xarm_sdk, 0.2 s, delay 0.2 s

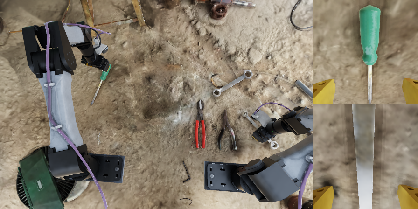R 193 -478 18, 0 0 -100, 65 -76 -1, 66. L 463 364 110, -1 5 -100, -28 -96 -5, 68. Camera 57 2 876, 27 6 -96, 6 -100 -4
right.set_servo_cartesian([192.9, -478.2, 18.0, -179.7, 0.1, 40.6])
right.set_gripper_position(607)
left.set_servo_cartesian([463.4, 363.8, 109.8, -177.2, 1.1, -16.0])
left.set_gripper_position(621)

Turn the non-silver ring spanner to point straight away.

right.set_servo_cartesian([193.1, -478.4, 18.1, -179.8, 0.1, 40.6])
right.set_gripper_position(16)
left.set_servo_cartesian([465.5, 364.1, 112.3, -177.2, 0.4, -16.2])
left.set_gripper_position(615)
